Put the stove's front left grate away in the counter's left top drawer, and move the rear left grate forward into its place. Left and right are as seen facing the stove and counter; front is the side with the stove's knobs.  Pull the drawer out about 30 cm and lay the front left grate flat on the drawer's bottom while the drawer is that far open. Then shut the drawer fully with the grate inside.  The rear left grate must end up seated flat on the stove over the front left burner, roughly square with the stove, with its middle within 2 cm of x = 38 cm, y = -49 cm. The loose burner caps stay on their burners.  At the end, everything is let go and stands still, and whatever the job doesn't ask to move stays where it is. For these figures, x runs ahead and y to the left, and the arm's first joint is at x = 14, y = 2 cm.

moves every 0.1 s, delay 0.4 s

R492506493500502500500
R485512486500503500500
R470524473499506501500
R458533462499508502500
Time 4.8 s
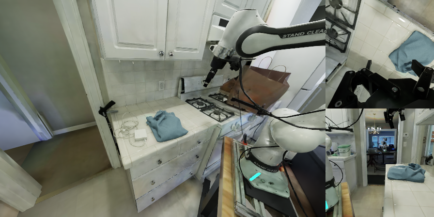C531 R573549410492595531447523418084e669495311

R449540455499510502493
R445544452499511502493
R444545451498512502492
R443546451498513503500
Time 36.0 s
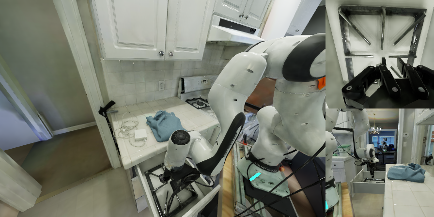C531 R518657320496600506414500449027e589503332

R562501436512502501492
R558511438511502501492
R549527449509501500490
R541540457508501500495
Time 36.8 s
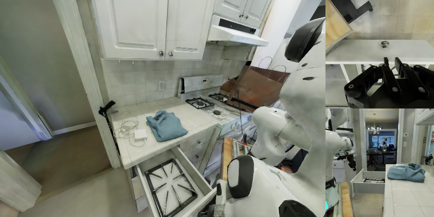C531 R546642279488596526414503450015e610493317

R499557504501501497500
R499549504
R498539507
R497532510
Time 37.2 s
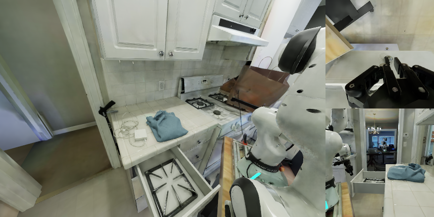C531 R551656275488595529413504451013e600499310

R496524513
R496518516
R495513518
R495511520
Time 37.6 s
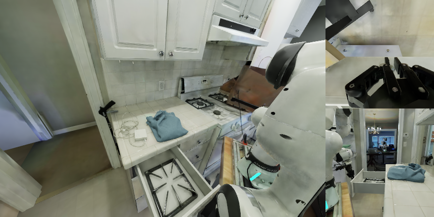C531 R549668277489595530413505451013e592507305

R488510533501499498500
R481509548502499498500
R473509564503500498500
R468508575504499498500
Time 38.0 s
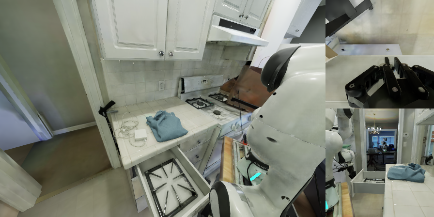C531 R546671280488595530413504452014e589509305

R466508580505499498500
R466507580505499498500
R467508578505499497500
R468508575504498497500
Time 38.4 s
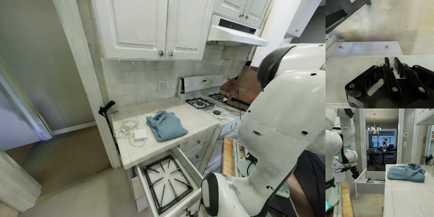C531 R540671289487595530412503452014e588509308

R468509573504498498500
R468510573504498498500e480515519
R468510571504498498500
R468511570504498498500
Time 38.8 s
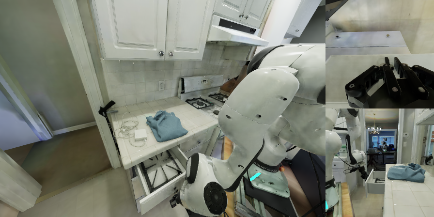C531 R528671310486593533412503453014e584510314

R473511562504498498500
R477511555503498498500
R484511542503498497500
R489512531502497497500
